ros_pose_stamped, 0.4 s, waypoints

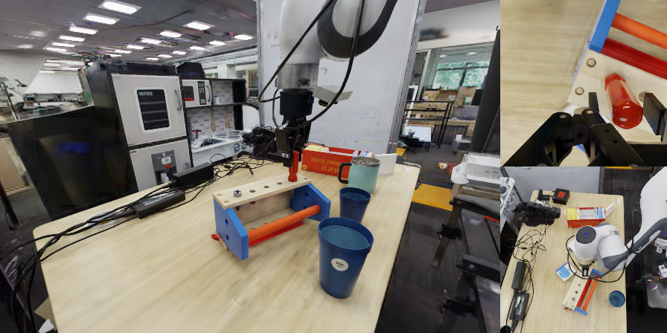R 549 151 174, 0 -1 -100, -2 100 -1, 47. Camera 313 604 342, 60 -72 -34, -77 -64 -1
pose: {position: {x: 0.5495, y: 0.1512, z: 0.1744}, orientation: {x: -0.012, y: 1.000, z: -0.004, w: 0.001}}
gripper: {position: 0.0473}

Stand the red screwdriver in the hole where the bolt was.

pose: {position: {x: 0.5489, y: 0.1510, z: 0.1745}, orientation: {x: -0.012, y: 1.000, z: -0.004, w: 0.001}}
gripper: {position: 0.0077}
